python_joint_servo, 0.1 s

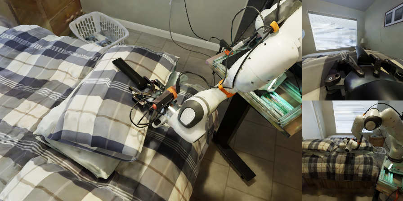R joints 40 50 -36 -112 -81 107 -22, 613 -194 283, 24 -96 14, -97 -25 -4, 80. Camera 908 390 1028, -32 -51 -80, -85 53 0
arm.servo_j([0.700, 0.866, -0.634, -1.957, -1.418, 1.867, -0.388])
arm.gripper.move(0.080)

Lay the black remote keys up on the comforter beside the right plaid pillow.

arm.servo_j([0.708, 0.847, -0.641, -2.003, -1.428, 1.871, -0.327])
arm.gripper.move(0.068)
